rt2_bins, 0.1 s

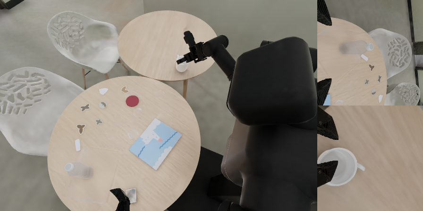R 393 -605 137, 52 -34 -78, -54 -84 0, 43. L 379 328 318, 78 -22 -59, -28 -96 -1, 95. Camera 191 231 969, 20 -45 -87, -91 -41 0

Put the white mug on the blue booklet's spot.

0 131 126 121 128 128 128 141 128 128 128 128 128 128 0
